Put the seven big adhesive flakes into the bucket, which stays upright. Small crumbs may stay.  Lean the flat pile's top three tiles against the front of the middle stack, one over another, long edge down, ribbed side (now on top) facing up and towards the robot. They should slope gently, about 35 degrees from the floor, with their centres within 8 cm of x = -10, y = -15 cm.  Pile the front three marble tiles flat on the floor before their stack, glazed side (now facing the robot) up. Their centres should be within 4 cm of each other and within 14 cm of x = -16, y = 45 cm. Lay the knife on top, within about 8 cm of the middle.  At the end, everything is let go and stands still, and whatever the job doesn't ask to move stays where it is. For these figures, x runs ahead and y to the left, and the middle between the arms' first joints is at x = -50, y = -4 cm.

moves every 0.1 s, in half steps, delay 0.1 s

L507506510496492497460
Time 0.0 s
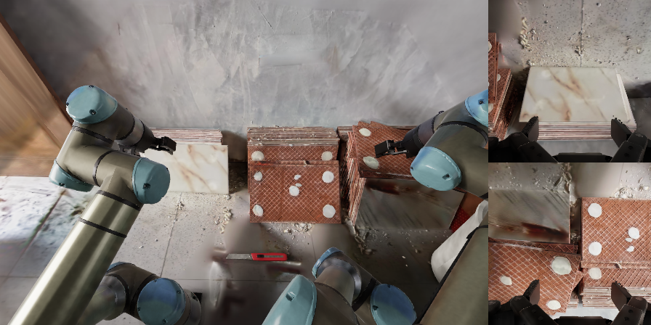C548 R610631369502588548400501502087 L429630377503588548400499507088

L516512519496482495460
L537526544488460490460
L552534561485444487471
L565544578480430483487
L565546579480428483495
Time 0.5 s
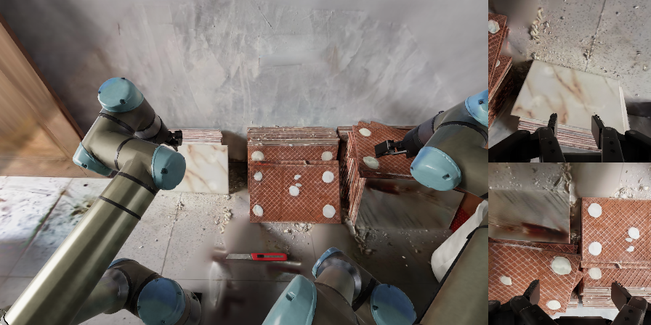C548 R610631369502588548400501502087 L437635387496592540403507475040

L568548580480428483500
L568546580479428484500
L570546579479428484500
L568546580480426481500
L568548580480426483500
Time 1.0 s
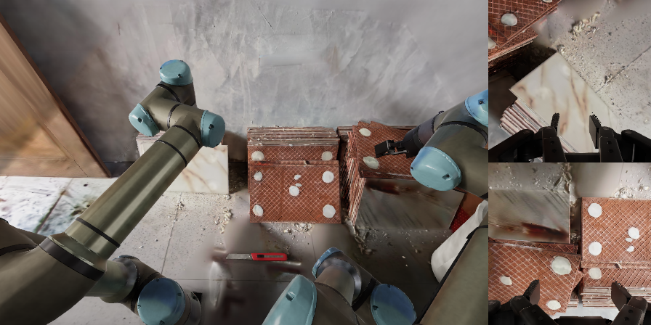C548 R610631369502588548400501502087 L453646405491598520435510425040

L566548581480426483500
L570556584479430484500
L573564585480432483500
L566576577485448487500
L557584568491464491500
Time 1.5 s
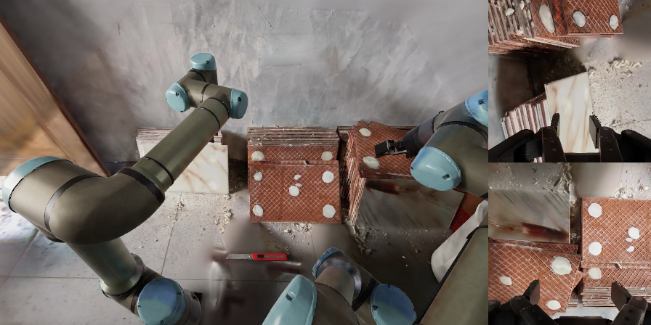C548 R610631369502588548400501502087 L469659424499600502484502401040

L538570546496486497500
L527552532499494498500
L511524513
L505512506
hold
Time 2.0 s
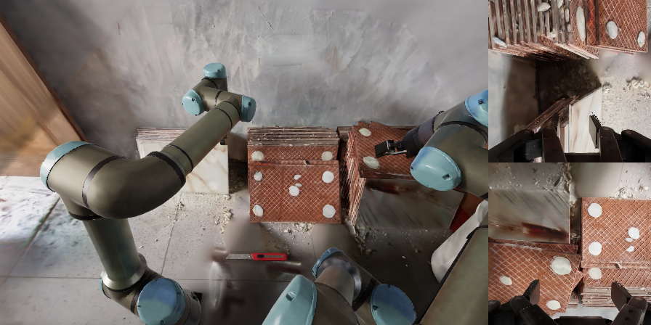C548 R610631369502588548400501502087 L474669431500600501491501400040

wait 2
L499520498
L499536498
L499552498
L500552500
L499538494
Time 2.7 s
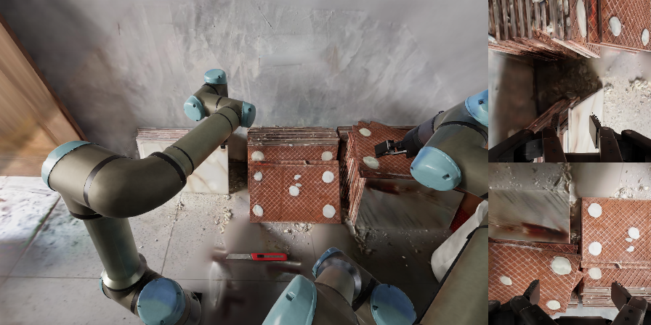C548 R610631369502588548400501502087 L474677430500600501491501400040

L498522487
L498506479
L498498474
L499492465
L499492461
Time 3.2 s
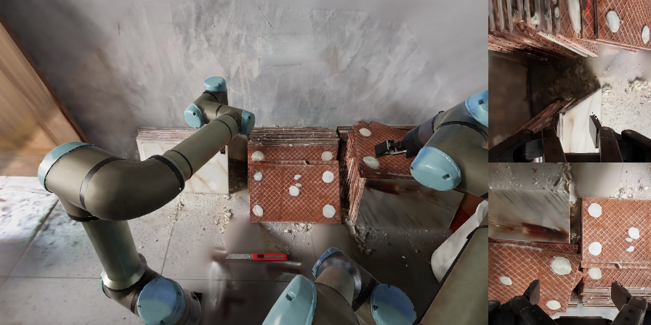C548 R610631369502588548400501502087 L473679426500600501491501400040

L489492450
L479492443
L446492444
L423494451
L385496469498500501484
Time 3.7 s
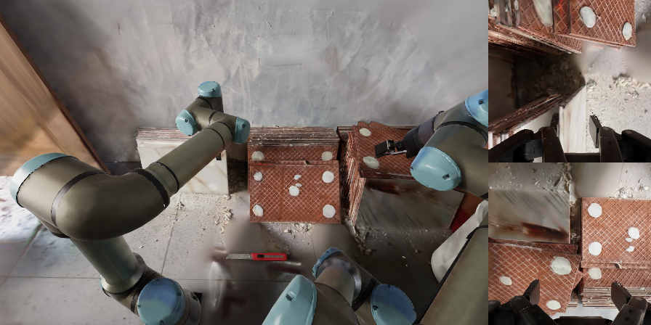C548 R610631369502588548400501502087 L465678415500600500491500400040

L369496482500500500484
L359498489500500500486
L363500484
L384500485
L401498488
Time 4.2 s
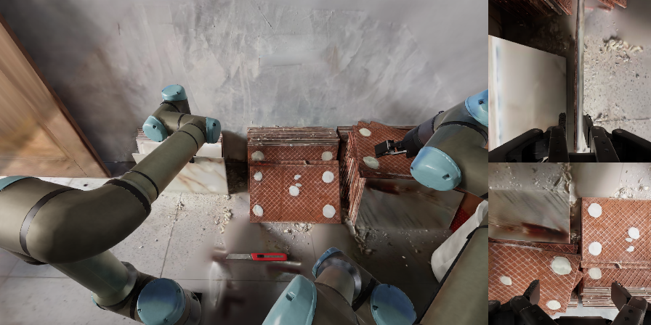C548 R610631369502588548400501502087 L436678411500600500491500400024

L435498494
L458498496
L483498497500500500476
L493498499500500500476
L499498498500500500478
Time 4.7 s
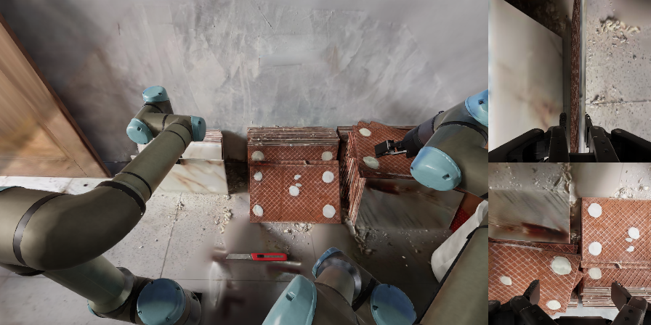C548 R610631369502588548400501502087 L427678410500600500490500400008

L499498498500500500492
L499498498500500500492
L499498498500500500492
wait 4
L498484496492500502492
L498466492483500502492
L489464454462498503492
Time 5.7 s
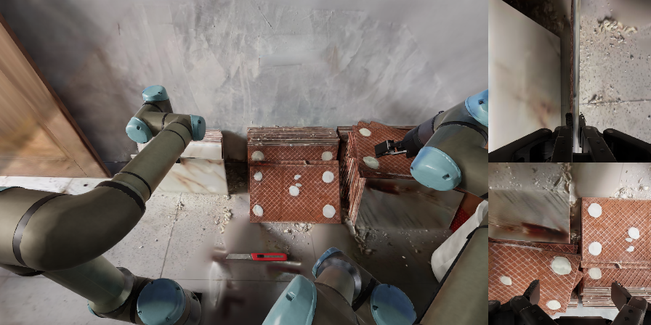C548 R610631369502588548400501502087 L427675409499600495490495401008

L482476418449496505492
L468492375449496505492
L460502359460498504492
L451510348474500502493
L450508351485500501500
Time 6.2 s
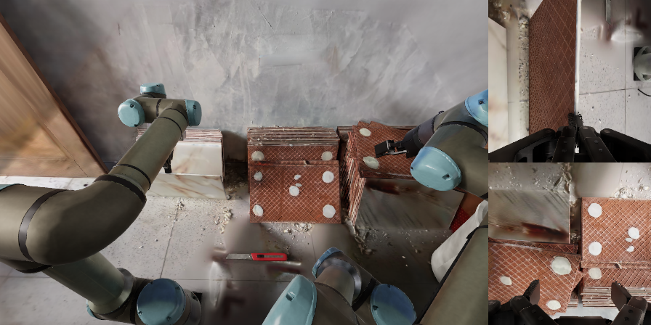C548 R610631369502588548400501502087 L419672383497593463493463407000

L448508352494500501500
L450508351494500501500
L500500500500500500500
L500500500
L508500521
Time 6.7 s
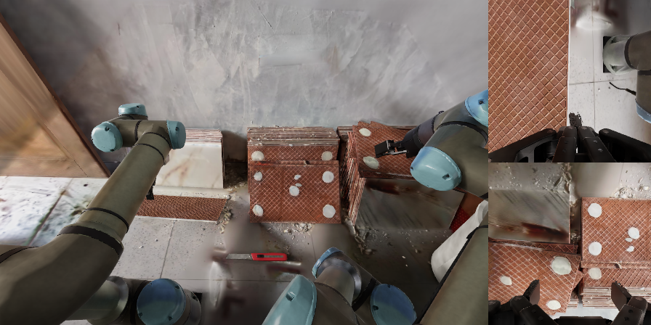C548 R610631369502588548400501502087 L414672368497592462493461408000

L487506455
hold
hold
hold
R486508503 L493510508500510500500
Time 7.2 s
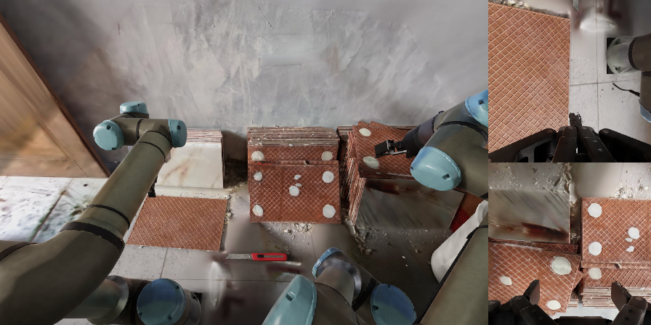C548 R610631369502588548400501502087 L412673362497592462493461408000

R470518503496500502500 L487518515504518498500
R429542510492500502500 L470540535513544496540
R402558514488500503500 L457556548519562493540
R375574518488500503500 L441574562525582488540
R371576518487502504500 L437578566526588485540
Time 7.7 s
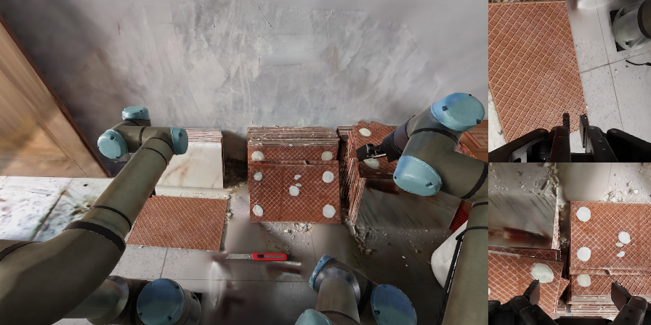C548 R594640371500590543400499502087 L405682371489596474459472413028

R365578519487502504482 L435584567523592480540
R365578519485502505482 L436582569521592479529
R365580519487500504483 L438584568516592474517
R365580519487500504500 L438584568515592472500
R365580519487500504500 L440582565510588471500
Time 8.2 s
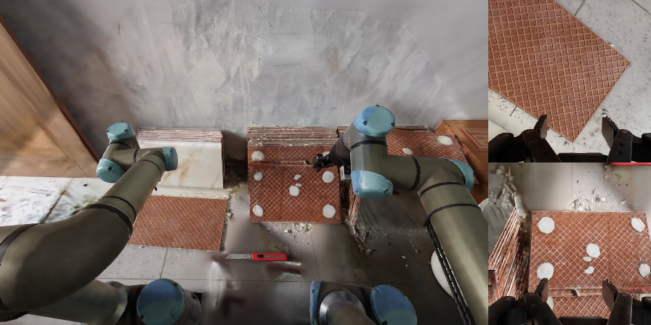C548 R563658375497594533400496503069 L391701387498600497407497462070

R367580518487502504500 L442580564507586470500
R367578520487502504500 L461586548504564476500
R366576521487502504500 L476598532503546483500
R366576521487500504500 L495582513501520493500
R363576520487500504500 L500564504498510496500
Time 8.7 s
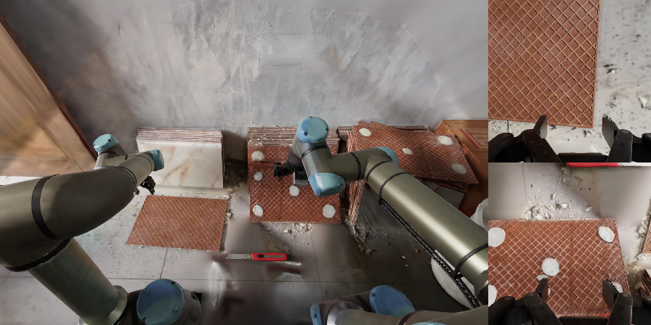C548 R533676380494597523400493505069 L383720397513599498401514509070

R366576521487500504500 L504530498
R363576520487502506500 L502516499
R365578519487502506500
R365578519487502506500
R366578521487500504500
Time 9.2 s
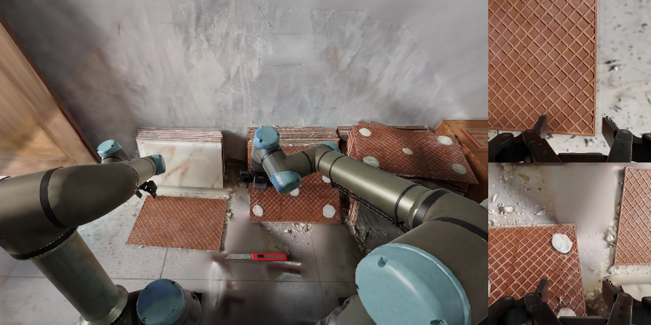C548 R502694384490599513401489507069 L383724396514599497401514509070

R365578519487500504500
R365580519487500504500
R367580518487502504500
R394588516489500505500
R423592511493500504500
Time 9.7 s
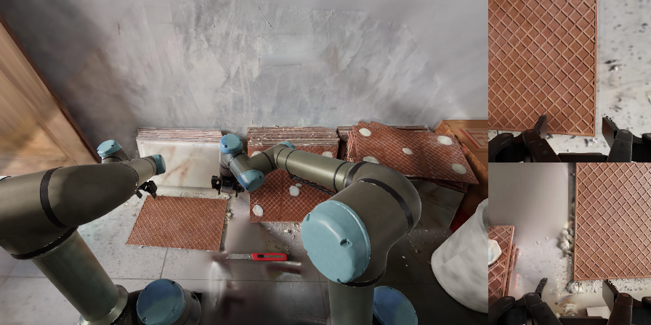C548 R473712388487599502401487509069 L383724396514599497401514509070

R461580506
R477560502
R493530499
R496516497
hold
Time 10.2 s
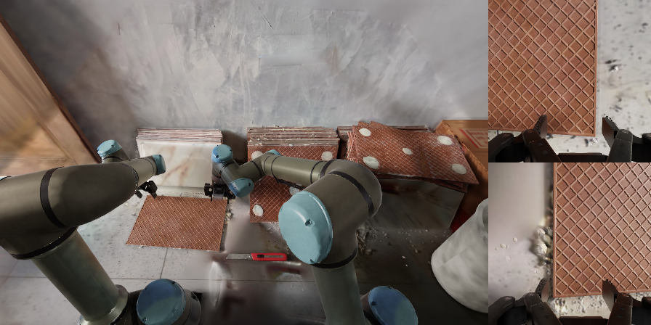C548 R468724389486599501401486509069 L383724396514599497401514509070

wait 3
R498516501 L501514502503500501500
R496530502 L501528502
R497542499 L502540499
R499544498 L499540498
R501532497 L502530499
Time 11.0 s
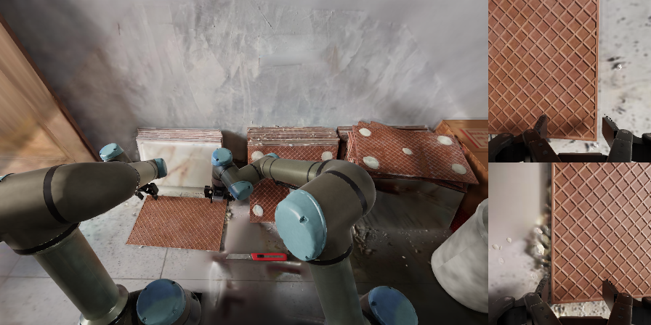C548 R467730389486599501401486509069 L383730397513599499401514509070

R500522500 L502520499
R496510500 L505510497
R493506499 L508506498
R491500500 L508502498
R492500502 L506500499
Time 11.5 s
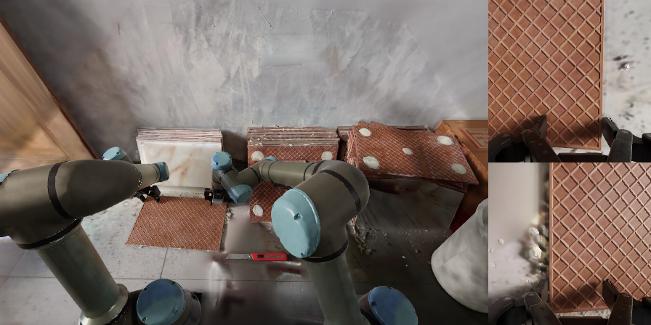C548 R466733389486599501401486509069 L384733397513599498401514509070

R494500501 L506498499
R494500501 L506498499
R494500501 L506498499
R494500501 L506498499
R494500501 L506498499
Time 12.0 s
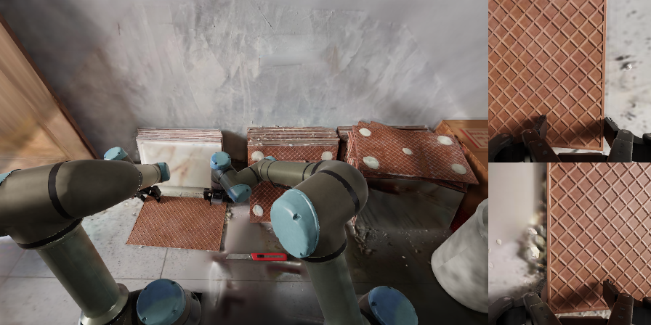C548 R466733389487599501401487509070 L384733396513599499401513509071

R494500501 L506498499
R494500501 L506498499
R494500501 L506498499
R494500501 L506498499
R494500501 L506498499
R494500501 L506498499
R494500501 L506498499
R494500501 L506498499
R494500501 L506498499
R494500501 L506498499
R494500501 L506498499
R494500501 L506498499
R496496500 L504496500
R496494500503500501500 L504494500504500498500
R496488500507500501500 L504486500505500497500
R496480500509500500500 L506480499510500497500
R494476505512500501500 L506478504510500497500
R494474510509500500500 L506480508510500497500
R496480524510500502500 L506486522507500496500
R496482533 L507490528
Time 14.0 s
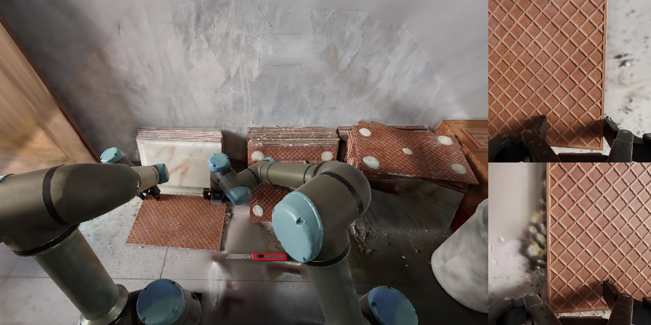C548 R466730391488599507401488509070 L385729398514599505401513510071

R496486542 L507494537
R498490541503498501500 L508494534502498499500
R497492539 L508496534
R497492539 L510494533
R500500500500500500500 L500500500
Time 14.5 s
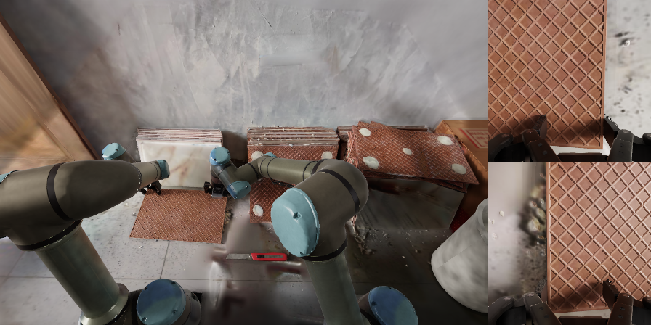C548 R466728399488599509401487508070 L385728404514599507401513509070

R500500500 L500500500
R497500484 L495506471
R496494502 L496500491
R501502493 L497500490
hold
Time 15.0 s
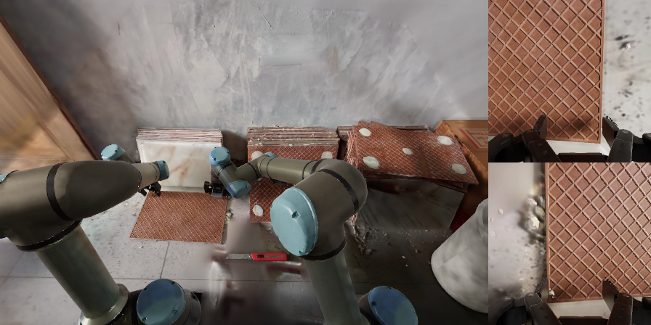C548 R466729398488599509401487508070 L385729403514599507401514510070

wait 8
R505502497490500503500 L495502504490500503500
R512506492482498504500 L490506507481500502500
R512512497484498503500 L493514508483500502500
R504520500494498501500 L497520504493500499500
R501518502 L502516499
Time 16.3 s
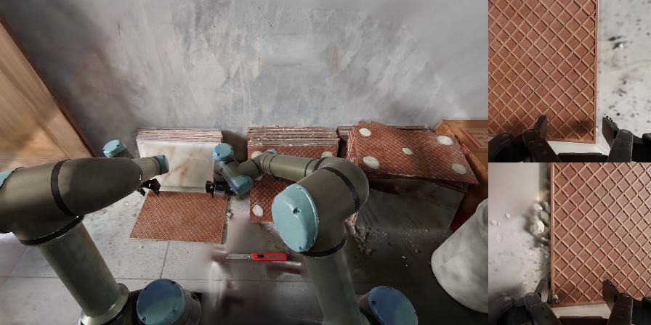C548 R468730397486599501401486508070 L383730403513599499401513508070

R501510502 L502508499
R502504499
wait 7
R498506501 L503508501
R498512501 L505514502
R496512502 L507512501
R494506501 L507506501
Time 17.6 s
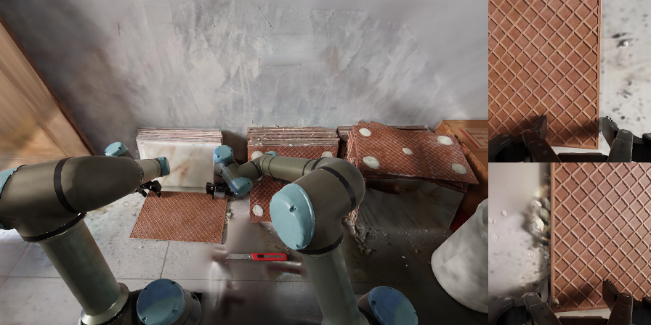C548 R467733397486599501401486508070 L384733403514599499401514508070

R491502500 L506502499
R491502500 L507500501
R493502499 L506500499
R495502498 L508500498
R495500498 L505500497
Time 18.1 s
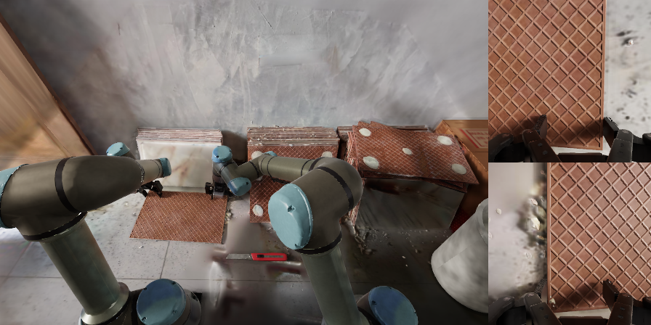C548 R466733398486599501401486508070 L385733404514599499401514508070

R495500498 L504500498
R496500497 L504500498
R496500497 L504500498
R495500498 L504500498
R495500498 L504500498
R495500498 L504500498
R496500497 L504500498
R496500497 L504500498
R495500498 L504500498
R495500498 L504500498
R495500498 L504500498
R496500497 L504500498
R495498498 L504498498
R495496498 L504496500502500499500
R496492500504500500500 L504490500504500500500
R496486502507500501500 L504484503506500499500
R495480509510500502500 L504480509508500498500
R496476515510500502500 L505482515508500498500
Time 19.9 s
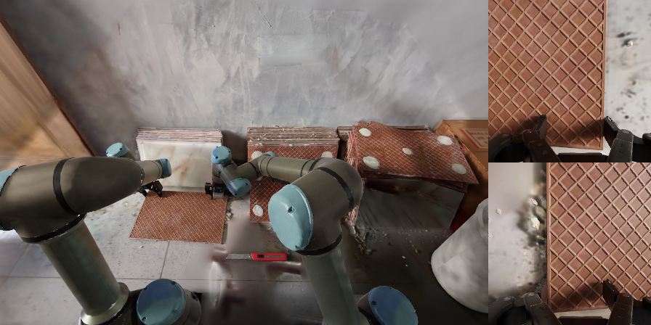C548 R467732398487599504401487508070 L385731404513599502401513508070

R495478522509500500500 L505482524511500499500
R497478526509500500500 L506482526510500497500
R496478529510500502500 L505480529510500497500
R498480528510500502500 L507480528508500498500
R497476530510500502500 L505480529509500500500
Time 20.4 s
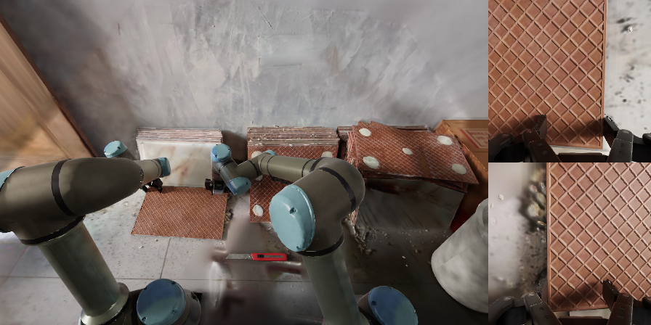C548 R467728403487599510401487507070 L385728409514599508401513509070

R497476530509498500500 L506480530509500500500
R497472526512498501500 L506476526513500498500
R497470521513500500500 L507472523514500497500
R497468517516500501500 L507470519516500497500
R496466515516500501500 L506470517514500497500
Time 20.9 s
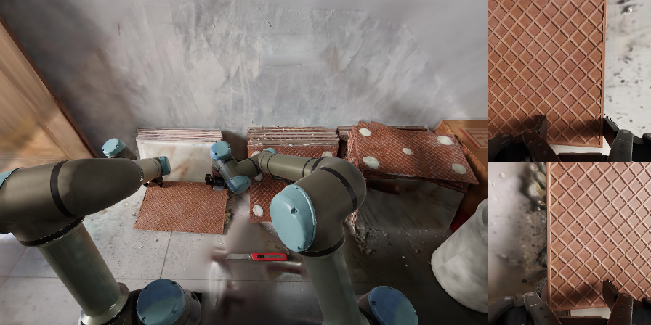C548 R467724409489598518401487506070 L386723414514597517401513510070

R496464515516500501500 L505470515514500497500
R495464513516500501500 L507468514515500499500
R495464513516500501500 L505468515517500498500
R496466511516498501500 L507468514517502498500
R497466512516498501500 L507470514516502497500
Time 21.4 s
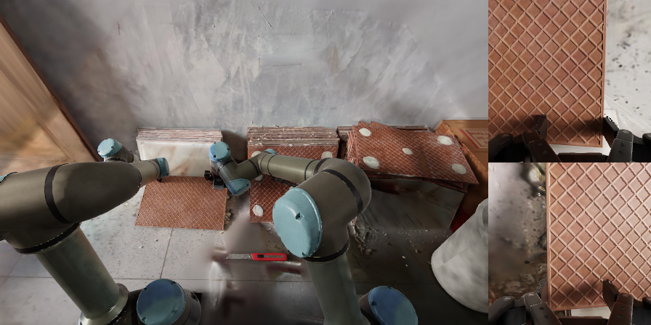C548 R468717412489595530401487504070 L386717417515595528401512511070

R497466512518498500500 L505470515516502497500
R495468512515500499500 L504472513514500497500
R495472509513500500500 L505474511513500498500
R494476505509500500500 L506480508509500500500
R494480505508500503500 L506484508508500498500
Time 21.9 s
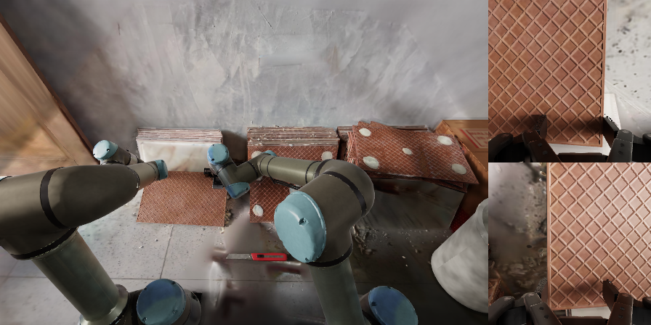C548 R468712414490591540401488503070 L387712420516591538401512512070

R494486501 L504490505
R494488501 L504494503
R495492498 L504496500
R495492498 L504496500
R495492498 L504496500
R495492498 L505496502
R495492498 L505498502
R495492498 L505498502
R495492498 L504498500
R495492498 L504498500
R495492498 L505498502
R495492498 L505498502
R495492498 L505498502
R497496499 L501500502
R500498500 L498502501
R505500497 L494504501
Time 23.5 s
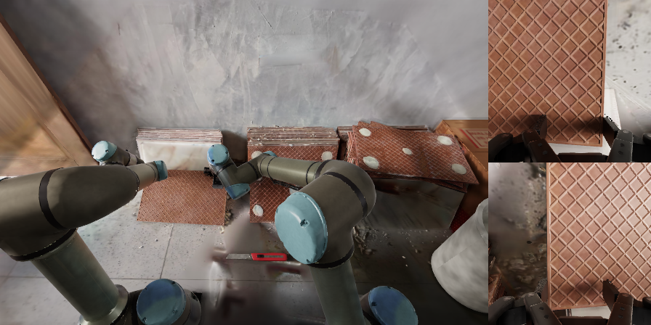C548 R468712415490591541401488503070 L387712420516591539402512513070

R510500497 L489502501
R507494483497494512500 L489496486497506488500
R502488468495488527500 L492492470490512476500
R499490471495490522500 L496492473492510479500
R500494487498496510500 L497496490497504490500
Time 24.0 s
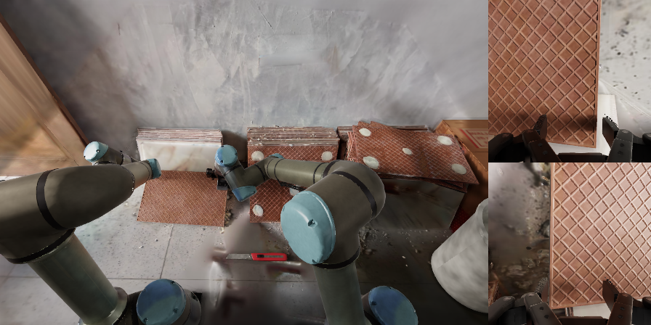C548 R469711410477590538403476498070 L385711416528590534404523517070

hold
hold
hold
hold
R500508496496502502500 L502508499495500503500
R500516491492504502500 L504518498490502503500
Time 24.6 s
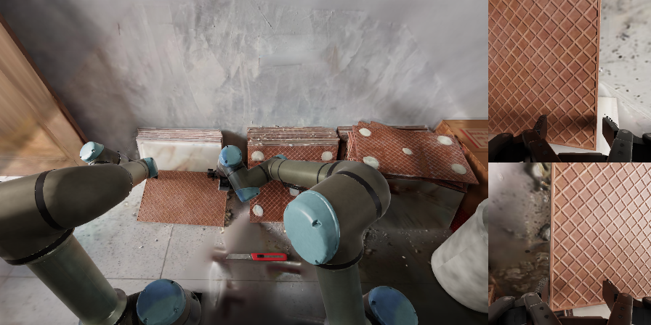C548 R469711410477590538403476498070 L385711416528590534404523517070

R499524494492502502500 L505526502492502502500
R501528502 L505526506
R497518508 L507516505
R496508506 L510510502
R495502503 L506504499
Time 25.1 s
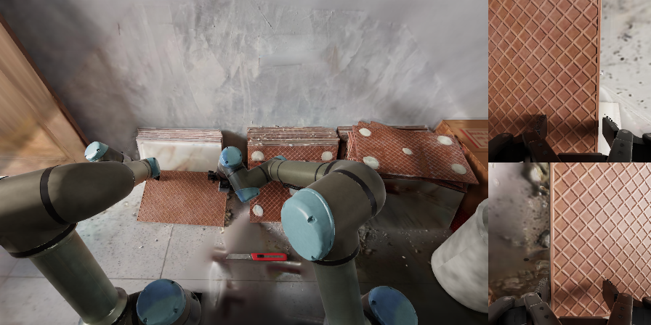C548 R469715410477591535403476500070 L386716417528591531404523517070

hold
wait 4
R498500501 L504500500
R496500500 L508500498
R494500501 L508500498
R494500501 L504498500
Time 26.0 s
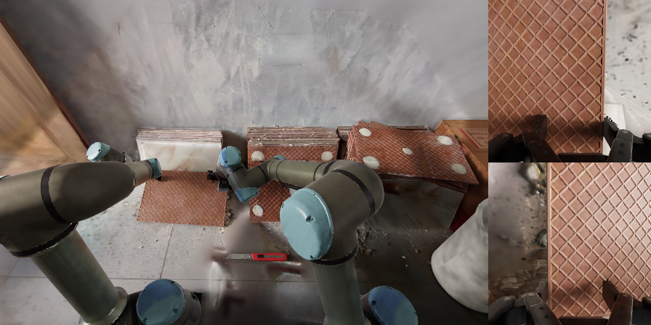C548 R468715410477591535403476500070 L387716417527591531404523517070

R496500500 L504496503
R496498500 L504496503
R495498498 L503496501
R495498498 L503496501
R495498498 L503496501
R495498498 L503496501
R495498498 L503496501
R496498500 L503496501
R495498498 L503496501
R495498498 L503496501
R495498498 L503496501
R495498498 L503496501
R495498498 L503496501
R495496498502500499500 L503492501
R495494498 L503490501502502499500
R496486495506500499500 L504484498505502497500
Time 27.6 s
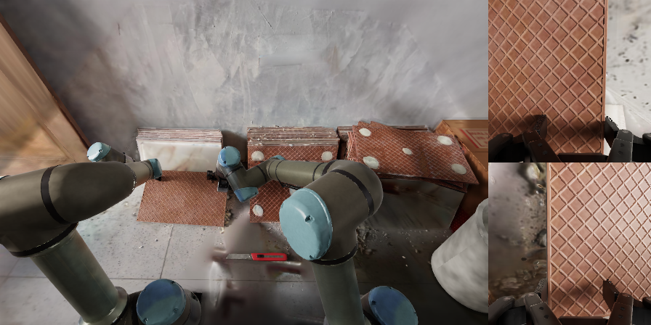C548 R468715410479591536403477501070 L387716417527591531404523517070

R496480495510500502500 L504478498510502497500
R495470498514498502500 L503470501514500497500
R494466501516498501500 L502466504517500498500
R495462507518498500500 L504464509519500498500
R496462511520500499500 L504464513521500497500
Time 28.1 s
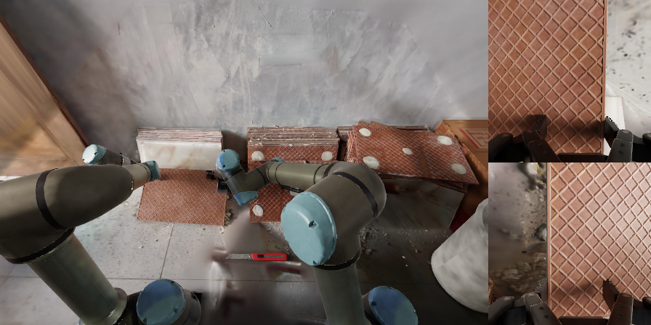C548 R468710411479587544403478498070 L387711417528587540404522519070

R496462515520500499500 L506464517521500497500
R495462513521498498500 L505464515521500497500
R497462512521498498500 L505464515519500498500
R496462511520498499500 L505466515521502497500
R496464511520498499500 L505466515521502497500
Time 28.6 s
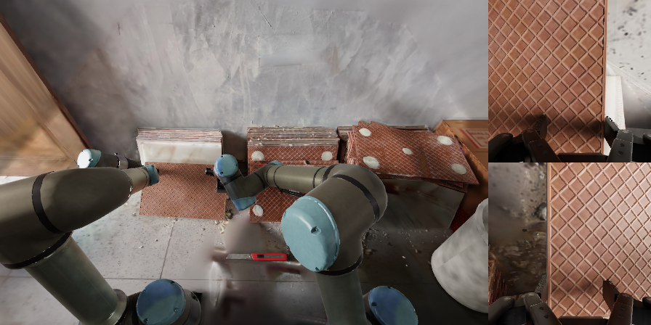C548 R468703414481580557402480495070 L387704420529580552405520522070

R496466511521498501500 L504466513521502497500
R496466511521498501500 L506470513519500498500
R495470509520500499500 L506472513519500498500
R495472509519498498500 L506472513521500497500
R495474509520498499500 L504472513521502497500
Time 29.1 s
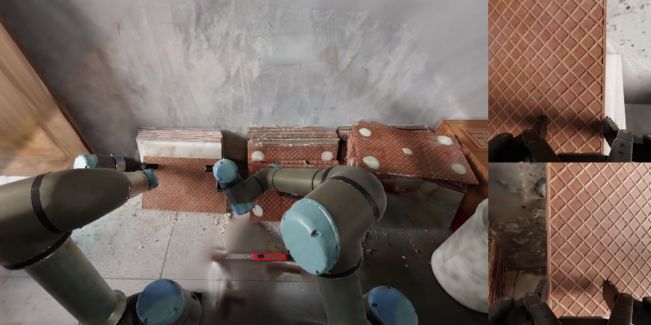C548 R468696417482570569402482492070 L387697423530570564405518525071

R497474512520498499500 L505474515521502497500
R496474515520498499500 L506474517519502498500
R496476515520498499500 L506476517519500498500
R496474515520498499500 L506474517519500498500
R496476515520500499500 L506478517521500497500
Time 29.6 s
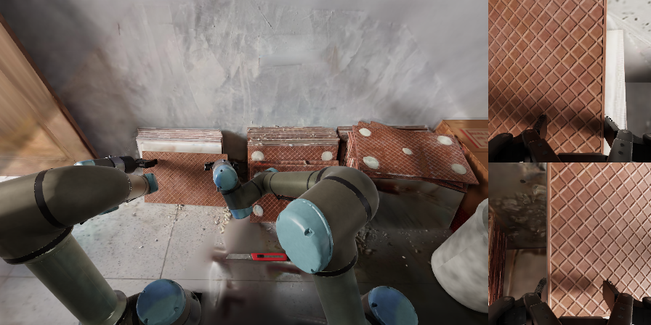C548 R469691421482559579402485489070 L388692427531560574405515527070

R495478513520498499500 L506478517521502497500
R496478515520498499500 L506480517521502497500
R495478513520498499500 L506478517519502498500
R496478515520498499500 L506478517519502498500
R494478516520498499500 L504478518519502498500
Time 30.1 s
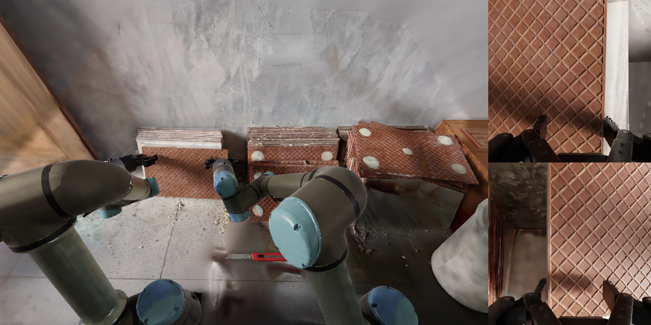C548 R469687425483547587402488487070 L388688431532547582405512530071

R496482515518498500500 L506482517519502498500
R495484513515500499500 L505484515517500498500
R495488509511498499500 L505488511513500498500
R496490506509498500500 L504490509509502500500
R496494502 L507492505
